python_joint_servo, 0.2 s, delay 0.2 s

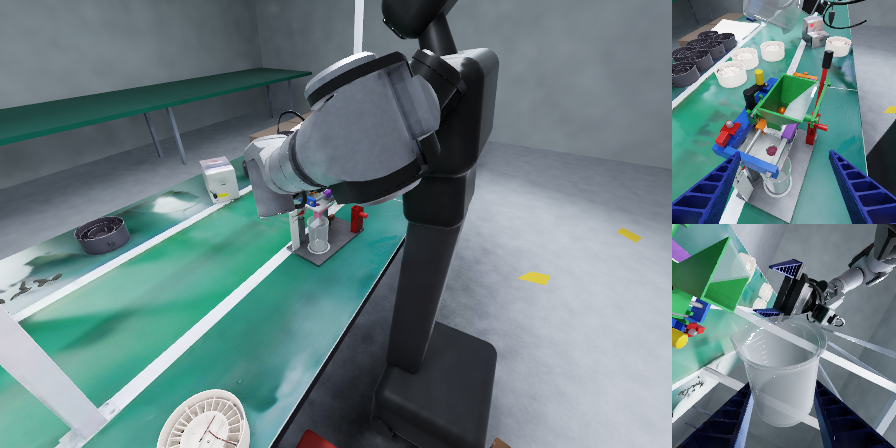R joints -41 -55 28 -104 41 -61 -100, 316 5 385, -21 96 -16, -46 5 89, 51. L joints 56 91 32 -131 -16 -41 19, 238 173 301, 24 -89 -38, -97 -26 -1, 83. Camera -163 769 644, 41 -72 -56, -87 -50 0
right.servo_j([-0.721, -0.968, 0.483, -1.811, 0.720, -1.072, -1.741])
right.gripper.move(0.051)
left.servo_j([0.972, 1.592, 0.554, -2.293, -0.271, -0.720, 0.325])
left.gripper.move(0.083)

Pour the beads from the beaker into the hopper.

right.servo_j([-0.644, -1.061, 0.432, -1.722, 0.587, -1.162, -1.658])
right.gripper.move(0.010)
left.gripper.move(0.084)
